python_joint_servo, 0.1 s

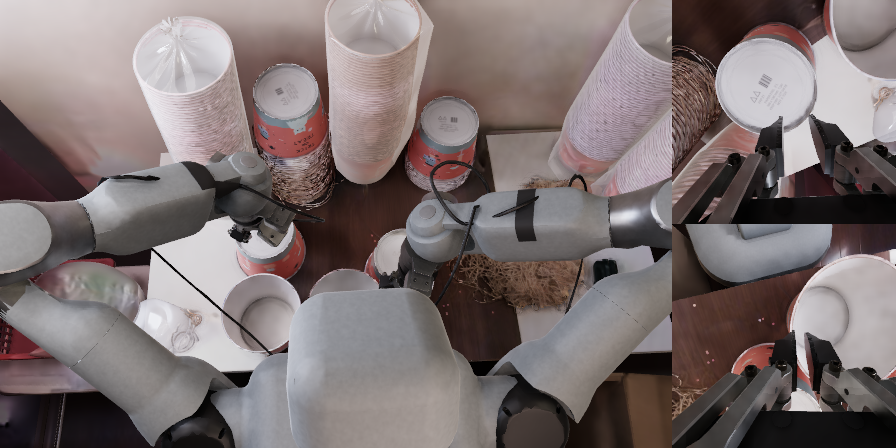R joints -119 -47 79 132 19 5 -54, 224 -71 185, -15 22 -96, 24 95 18, 12. L joints 108 51 -70 -119 -29 28 57, 392 199 210, 14 12 -98, -85 53 -5, 22. Camera -45 26 1333, 37 0 -93, -4 -100 -1
right.servo_j([-2.075, -0.816, 1.385, 2.299, 0.325, 0.084, -0.934])
right.gripper.move(0.012)
left.servo_j([1.883, 0.885, -1.215, -2.083, -0.501, 0.484, 0.995])
left.gripper.move(0.022)

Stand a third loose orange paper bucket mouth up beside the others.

left.servo_j([1.891, 0.924, -1.185, -2.083, -0.528, 0.507, 0.969])
